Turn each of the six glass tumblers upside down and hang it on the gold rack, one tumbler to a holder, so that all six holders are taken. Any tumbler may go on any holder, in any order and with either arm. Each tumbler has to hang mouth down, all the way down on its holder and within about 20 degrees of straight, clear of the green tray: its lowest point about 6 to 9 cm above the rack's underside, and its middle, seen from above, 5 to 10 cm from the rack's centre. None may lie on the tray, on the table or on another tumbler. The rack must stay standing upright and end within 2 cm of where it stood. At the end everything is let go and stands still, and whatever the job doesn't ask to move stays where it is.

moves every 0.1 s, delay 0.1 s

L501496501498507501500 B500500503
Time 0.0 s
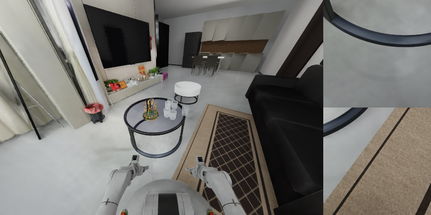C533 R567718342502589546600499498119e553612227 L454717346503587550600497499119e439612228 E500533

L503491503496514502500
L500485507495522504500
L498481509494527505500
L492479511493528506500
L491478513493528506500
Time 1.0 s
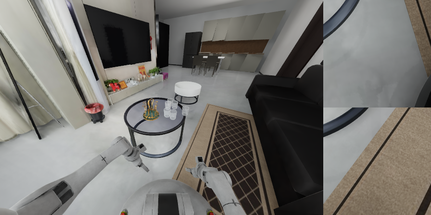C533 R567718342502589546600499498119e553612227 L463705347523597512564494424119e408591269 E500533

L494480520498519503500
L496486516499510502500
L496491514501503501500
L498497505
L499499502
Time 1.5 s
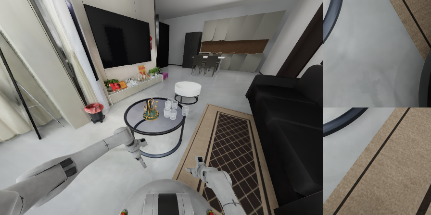C533 R567718342502589546600499498119e553612227 L461699352521598504547493412119e407581282 E500533

L499500502
L500499502
hold
L502499502e500499501
L506495505501501500500e500497504
L512489510502502499500e501493508
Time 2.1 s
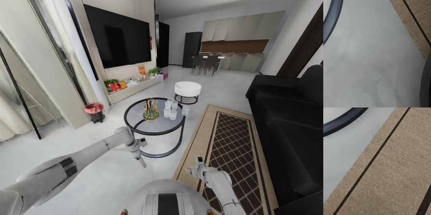C533 R567718342502589546600499498119e553612227 L462699352521598504546494412119e407580283 E500533

L518483514502504497500e501488512
L521477518503505497500e502483517
L525471522504506497500e502479520
L527466525504506498500e503474523
L526462526504506498500e504469525
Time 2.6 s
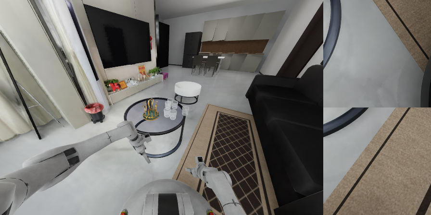C533 R567718342502589546600499498119e553612227 L472690358525597505538495408119e408573291 E500533

L524458526504507498500e503464524
L521456525505507498500e502460523
L517454523505506499500e502456521
L511452522504504500500e502452519
L506451521503503500500e502449516
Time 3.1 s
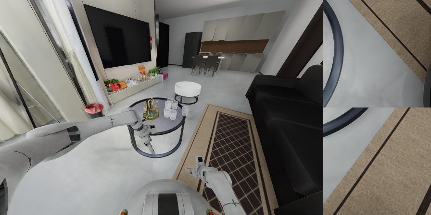C533 R567718342502589546600499498119e553612227 L482673365527596506527498404119e410554302 E500533

L500451519504502501500e501447512
L494450518504501501500e500445507
L488449517503499501500e500443503
L483449517503496502500e500443498
L480448515503494502500e499444494
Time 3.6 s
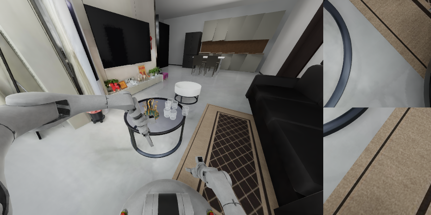C533 R567718342502589546600499498119e553612227 L479653370524597507526500404119e411529306 E500533

L477449513503493501500e498446488
L474449513503491500500e496448484
L474448511503489500500e496450480
L474449509504488499500e496453477
L474451508504488498500e495457474
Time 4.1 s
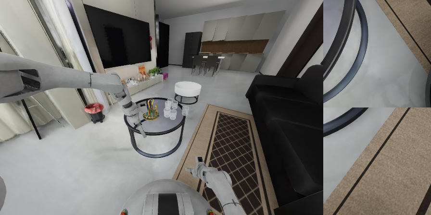C533 R567718342502589546600499498119e553612227 L464632372520597512542502409119e410504300 E500533

L476451508504488497500e495462473
L479454506504487497500e495466473
L481457504504487496500e495471473
L483461503503488496500e495475473
L486464503503489496500e496479475
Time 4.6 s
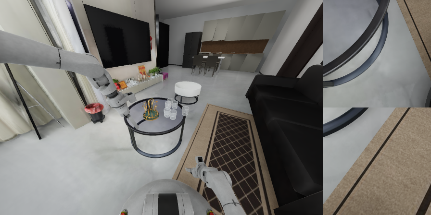C533 R567718342502589546600499498119e553612227 L451613372521596520562503422119e407487287 E500533

L488470501503490496500e496483477
L491474500503492496500e496486480
L494478501502494496500e497489483
L497484501502495497500e498493488
L499490501501497498500e499496493
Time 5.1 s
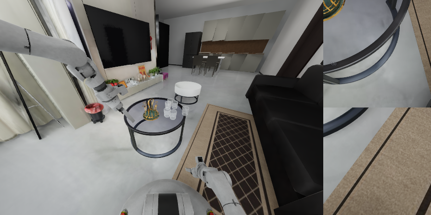C533 R567718342502589546600499498119e553612227 L444601372523594526573501432119e405480278 E500533

L502495500e499498497
L502499499
hold
hold
hold
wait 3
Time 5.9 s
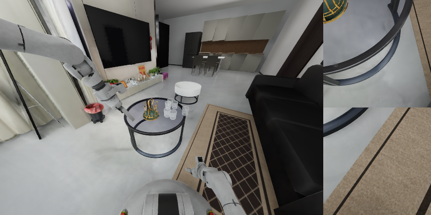C533 R567718342502589546600499498119e554612226 L444600372524593527575500433119e405479276 E500533

hold
R506497501501500500500e504500497
R523486503504502499500e514501490
R544470507508503498500e528500480
R559452511512502496500e542497472
R559433514515500496500e552492467
R547417516516496496500e559485465
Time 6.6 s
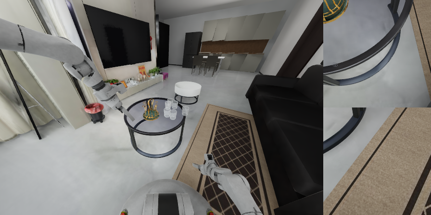C533 R583703346505581558600498494119e566611219 L444600372524593527575500433119e405479276 E500533

R524407516516492497500e562478467
R496403513515488499500e562472470
R469407507513485500500e558467476
R449419499511484501500e551466482
R442436491507484503500e542469488
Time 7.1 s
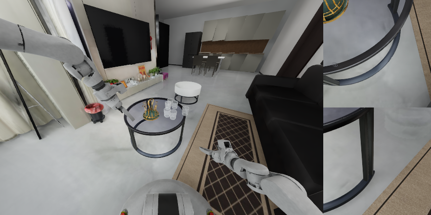C533 R584656353493563577599497510119e594600205 L444600372524593527575500433119e405479276 E500533

R448454487504486503500e532475494
R466474490502491502500e519484497
R486491495501497501500e508493499
R497497499
hold
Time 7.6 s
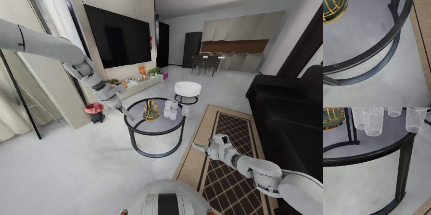C533 R567639350479558579597500526119e606591202 L444600372524593527575500433119e405479276 E500533

R498500499
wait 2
B504497501
B509495503
B513492504
B516490505
B518489506
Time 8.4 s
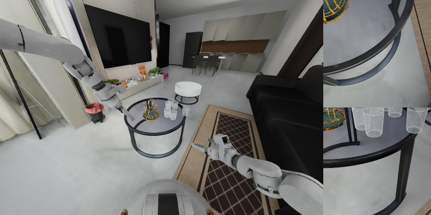C532 R568632356479558579597500526119e608584208 L445593378524593527575500433119e406473282 E500533

B518488506
B519488506
B519488505
B519488505
B519488505
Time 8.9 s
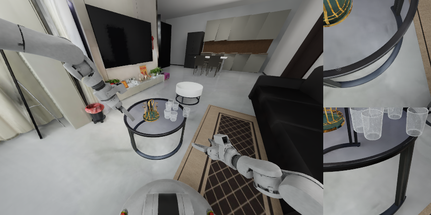C533 R568635354479558579597500526119e607587206 L445596376524593527574500433119e406476280 E500533

B519488506
B518488506
B518488506
B518488505
B518488505
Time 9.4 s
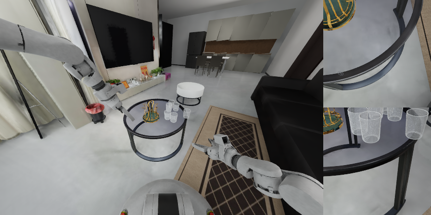C533 R566633350478558579596500526119e606584202 L443593371524593527575500434119e404473275 E500533

B519488505
B519488506
B519488506
B519487506
B518487505
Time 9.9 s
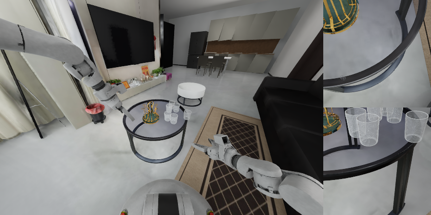C533 R566637354478558579596500527119e607588207 L443598375524593528575500434119e405478279 E500533

B518487505
B518488505
B518488506
B519488506
B519488506
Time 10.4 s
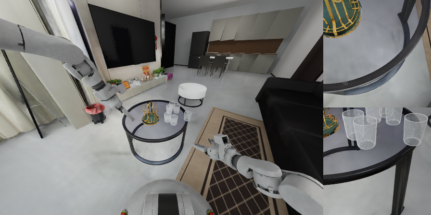C533 R564635350479558579597500525119e603586202 L441596373524593527574500433119e402476277 E500533

B519488505
B519488505
B518488506
B518488506
B518488506
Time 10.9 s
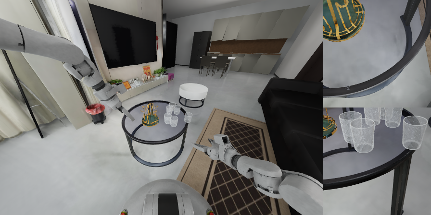C533 R566635353479558579597500526119e606587205 L444596375524593527575500433119e405476279 E500533

B518488505
B519488505
B519488505
B519488506
B519488506
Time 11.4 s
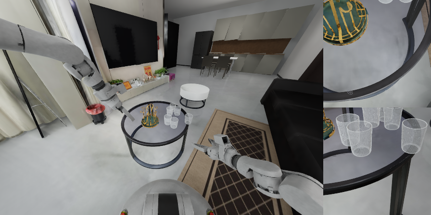C533 R565636351479558579597500525119e604588203 L443597374524593527574500433119e403477278 E500533

B518487506
B518487505
B518487505
B518488505
B518488506
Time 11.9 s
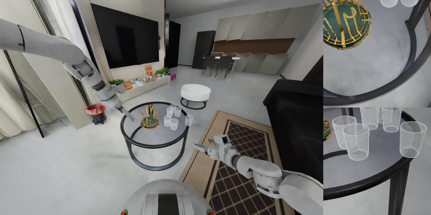C533 R569635348478558579596500527119e610587200 L446596368524593528575500434119e408476272 E500533

B519488506
B519488506
B519488506
B519488506
B518488506
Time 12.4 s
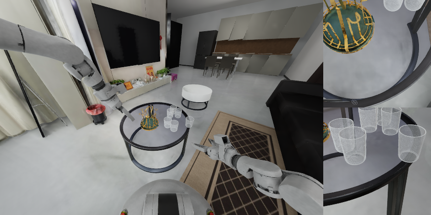C533 R563637352479558579597500526119e603589204 L440598374524593527575500433119e401478279 E500533

B518488505
B518488505
B518488505
B518487506
B518487506
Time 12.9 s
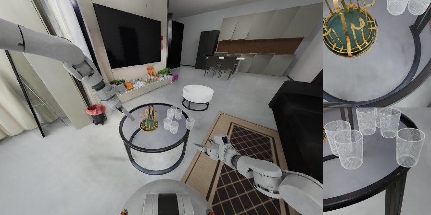C533 R566635353478558579596500527119e607586206 L443596375524593528575500434119e405475279 E500533

B519487506
B519488505
B519488505
B519488505
B518488506
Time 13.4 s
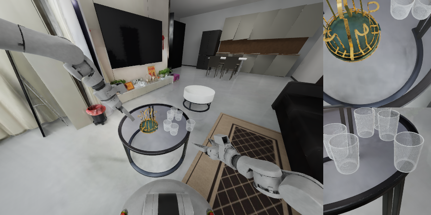C533 R567637351479558579597500526119e607589203 L444598373524593527575500433119e405478277 E500533

B518488506
B518488506
B518488505
B518488505
B518487505
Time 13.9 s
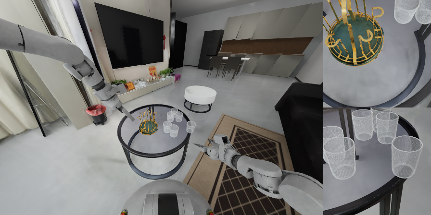C532 R562636358478558579596500527119e603587210 L440597379524593528575500434119e401476283 E500533

B518487506
B518487506
B518488506
B518488506
B519488505
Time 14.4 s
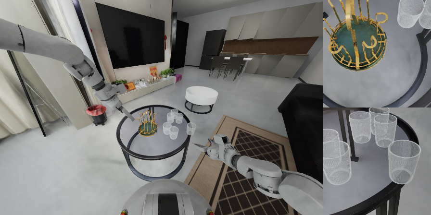C533 R563636357478558579596500527119e604587209 L441596378524593528575500434119e402476282 E500533

B519488505
B519488505
B518488506
B518487506
B518487506
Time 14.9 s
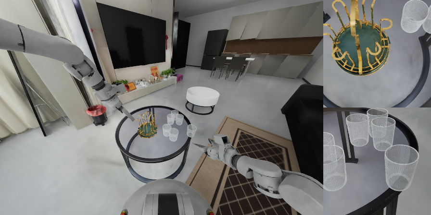C532 R565636352479558579597500525119e604587204 L442596375524593527574500433119e403476280 E500533

B518487505
B518488505
B518488505
B518488506
B518488506
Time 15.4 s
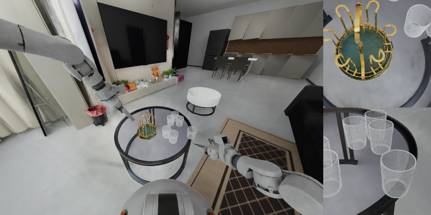C533 R567636353479558579597500526119e606587206 L444596376524593527574500433119e405476280 E500533

B518488506
B519488506
B519487505
B519487505
B518487505
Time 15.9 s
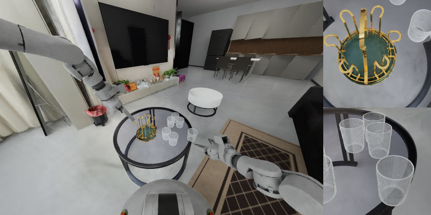C533 R565636353479558579597500526119e605587206 L442597375524593527575500434119e403476279 E500533

B518487506
B518488506
B518488506
B518488506
B518488505
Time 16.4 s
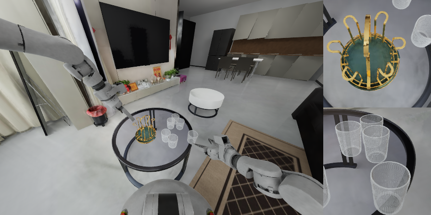C533 R566635353478558579596500527119e607586206 L443596374524593528575500434119e405475278 E500533

B518488505
B518488505
B518488505
B518487506
B518487506
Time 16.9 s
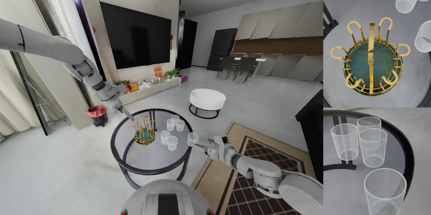C532 R566634351479558579597500526119e605585204 L443595373524593527575500433119e404475278 E500533

B518487506
B518487505
B518488506
B518488506
B514490504
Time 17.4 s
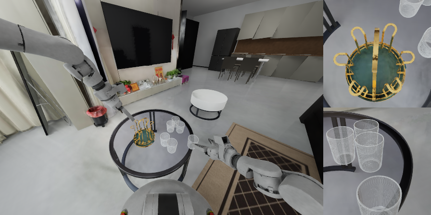C533 R565638350479558579597500526119e605590202 L443599372524593527574500433119e404479277 E500533

B510493502
B506495501
hold
hold
hold
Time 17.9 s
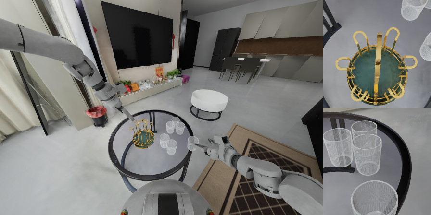C532 R567629356479558579597500526119e607581209 L445590379524593527574500433119e405470283 E500533

hold
R496508509500500500495 L503499501500499498479
R493516518500500500495 L505499501499498495479
R494520529 L509498502498497491493
R493523534 L512498503497496488500
R496520532 L515498503496495485500
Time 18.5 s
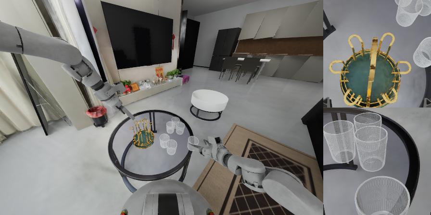C532 R562638362478559578596501526114e605585215 L447589378531591526576493435096e403472283 E500533

R499518528 L517498503496495484500e486519503
R500514521 L517499504496495483500e486521503
R500510516 L515502501495494483500
R501504509501500499460 L515500503495494483500
R501500505501500500460 L516498504496494483500
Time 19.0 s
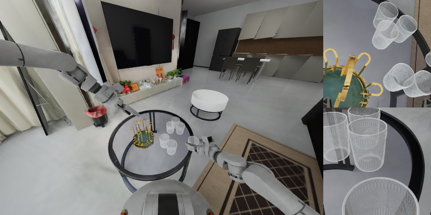C532 R561647371479558579597500526104e602590224 L456588379554581523575466444097e398480285 E500533

R501499503500500500476 L515499504496494483500
R501499502500500500485 L516499503496494483500
R500486501500500500485 L515499504495494483500
R499473501500500501485 L515499504495495483500
R490459504501499509490 L514500504496495484500
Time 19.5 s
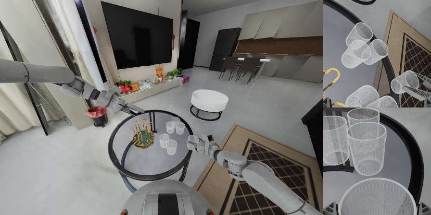C532 R561644372479558579597501526086e602591225 L465586380574563523566440454097e395488287 E500533

R480452505502498517490 L514501503496494483500
R472452507503497524490 L514500503496494483500
R469455509503497528490 L514501503495494484500
R471457512503497530490 L514500503495494484500
R471457514504497531490 L514501503495495484500
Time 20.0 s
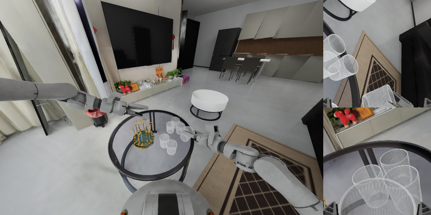C532 R549621375455543579588535531086e599593226 L474584382587540527548420465097e393498290 E500533

R472458515504498530490 L514501503496495484500
R471458515504498530490 L514503503496494484500
R470458514504498531490 L514502501495494484500
R471457514504498531490 L515502500495495484500
R471457514504498531490 L515502501495496484500
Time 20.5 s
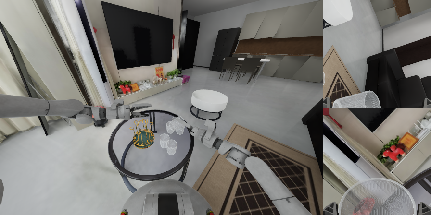C532 R533602381437508577556574538086e587599231 L482582383593516534525406475097e393508294 E500533

R471457514504498531490 L515504500495496485500
R472458514503498531490 L511505501496496488500
R473458514503497530490 L510504500497496490500
R480467511503498523490 L508503500498497493500
R487475509503499516490 L506502499498498494500
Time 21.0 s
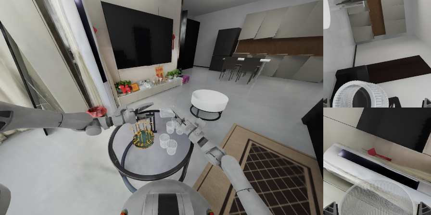C532 R518584386439471573510590543086e570603239 L488581384592497540504402482097e395516299 E500533

R494485505502500508490 L503501500499499497500
R499492502501500503490 L502503500
R501496501 L500501501
R501496500
R501496500
R501497500
R500497500
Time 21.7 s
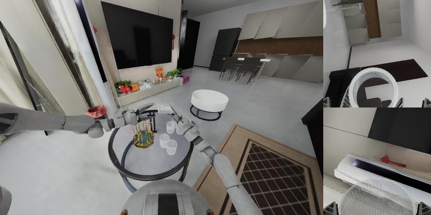C532 R515580388442464573500589545086e565604242 L490582384591494541501401483097e396518300 E500533

hold
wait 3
L511499507
L522498513
L527499513
L527501511
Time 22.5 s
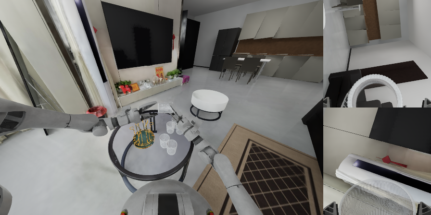C532 R515579388442463572500589545086e565604242 L495581388591493541501401483097e398518302 E500533

L517501505500500500460
L506502500500500500460
L501501499499501500479
L501500499499501500486
L501500498500501500486
